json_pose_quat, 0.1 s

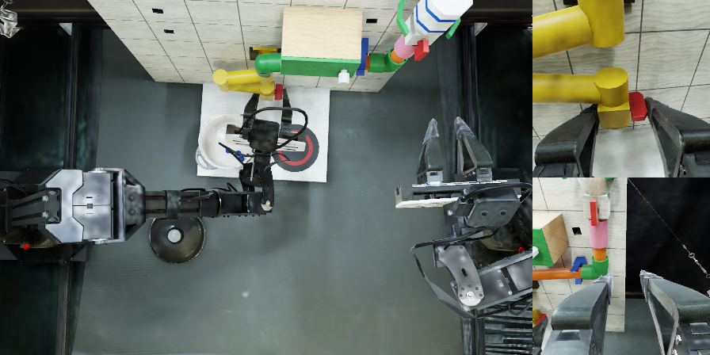R 122 -237 358, 100 5 -8, 5 -100 2, 25. L 241 0 105, 98 -12 -14, -12 -99 3, 42. Camera -2 0 949, 9 1 -100, 1 -100 -1
{"right": {"position": [0.122, -0.237, 0.358], "rotation": [0.011, -0.733, -0.027, -0.679], "gripper": 0.025}, "left": {"position": [0.241, 0.000, 0.105], "rotation": [0.052, 0.756, -0.034, 0.652], "gripper": 0.042}}

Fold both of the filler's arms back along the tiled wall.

{"right": {"position": [0.122, -0.236, 0.358], "gripper": 0.026}, "left": {"position": [0.249, 0.000, 0.098], "rotation": [0.031, 0.759, -0.018, 0.650], "gripper": 0.000}}
